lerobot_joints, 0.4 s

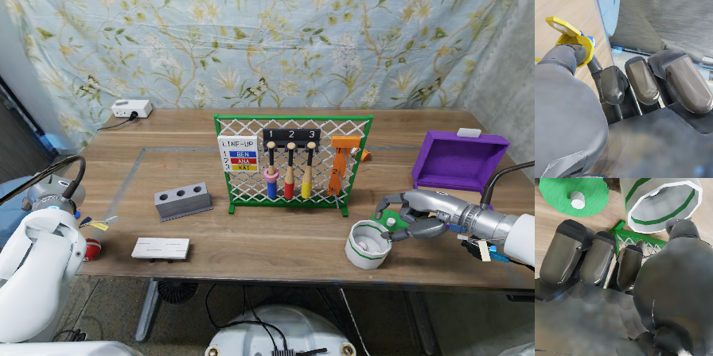R joints -94 -35 22 -118 -23 25 33, 367 -228 106, 1 52 -85, -100 2 -1, 36, tips -55 -137 236, -53 -184 237, -22 -139 139, -2 -145 134, 13 -153 126. L joints 96 35 -11 -136 111 15 -48, 368 498 141, -5 70 -71, 87 38 32, 0, tips -45 165 212, -47 176 213, -21 151 135, -3 156 125, 14 163 110. Camera 24 20 630, 69 2 -73, 1 -100 -2
{"right_j1.pos": -94.0, "right_j2.pos": -34.8, "right_j3.pos": 22.3, "right_j4.pos": -117.5, "right_j5.pos": -22.6, "right_j6.pos": 25.1, "right_j7.pos": 32.8, "right_grip.pos": 38, "right_thumb_x.pos": -55.0, "right_thumb_y.pos": -137.4, "right_thumb_z.pos": 235.9, "right_index_x.pos": -53.5, "right_index_y.pos": -184.2, "right_index_z.pos": 237.0, "right_middle_x.pos": -21.5, "right_middle_y.pos": -139.3, "right_middle_z.pos": 139.3, "right_ring_x.pos": -2.1, "right_ring_y.pos": -144.9, "right_ring_z.pos": 133.6, "right_little_x.pos": 12.8, "right_little_y.pos": -153.1, "right_little_z.pos": 126.4, "left_j1.pos": 96.0, "left_j2.pos": 34.8, "left_j3.pos": -11.4, "left_j4.pos": -135.6, "left_j5.pos": 111.0, "left_j6.pos": 15.4, "left_j7.pos": -47.7, "left_grip.pos": 0, "left_thumb_x.pos": -45.3, "left_thumb_y.pos": 164.8, "left_thumb_z.pos": 211.6, "left_index_x.pos": -47.2, "left_index_y.pos": 175.9, "left_index_z.pos": 213.0, "left_middle_x.pos": -20.7, "left_middle_y.pos": 150.5, "left_middle_z.pos": 135.4, "left_ring_x.pos": -2.8, "left_ring_y.pos": 156.0, "left_ring_z.pos": 125.3, "left_little_x.pos": 14.4, "left_little_y.pos": 163.1, "left_little_z.pos": 109.8}

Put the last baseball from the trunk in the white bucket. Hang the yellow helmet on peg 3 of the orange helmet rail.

{"right_j1.pos": -90.0, "right_j2.pos": -31.2, "right_j3.pos": 22.5, "right_j4.pos": -111.9, "right_j5.pos": -27.0, "right_j6.pos": 16.4, "right_j7.pos": 28.3, "right_grip.pos": 41, "right_thumb_x.pos": -55.0, "right_thumb_y.pos": -137.5, "right_thumb_z.pos": 235.9, "right_index_x.pos": -53.1, "right_index_y.pos": -183.3, "right_index_z.pos": 236.8, "right_middle_x.pos": -21.5, "right_middle_y.pos": -139.3, "right_middle_z.pos": 139.2, "right_ring_x.pos": -2.0, "right_ring_y.pos": -144.9, "right_ring_z.pos": 133.6, "right_little_x.pos": 12.8, "right_little_y.pos": -153.1, "right_little_z.pos": 126.4, "left_j1.pos": 110.2, "left_j2.pos": 44.6, "left_j3.pos": -26.6, "left_j4.pos": -147.3, "left_j5.pos": 90.0, "left_j6.pos": -0.2, "left_j7.pos": -35.5, "left_grip.pos": 0, "left_thumb_x.pos": -45.5, "left_thumb_y.pos": 164.5, "left_thumb_z.pos": 211.8, "left_index_x.pos": -47.2, "left_index_y.pos": 175.9, "left_index_z.pos": 213.0, "left_middle_x.pos": -20.7, "left_middle_y.pos": 150.6, "left_middle_z.pos": 135.4, "left_ring_x.pos": -2.8, "left_ring_y.pos": 156.0, "left_ring_z.pos": 125.3, "left_little_x.pos": 14.4, "left_little_y.pos": 163.1, "left_little_z.pos": 109.8}
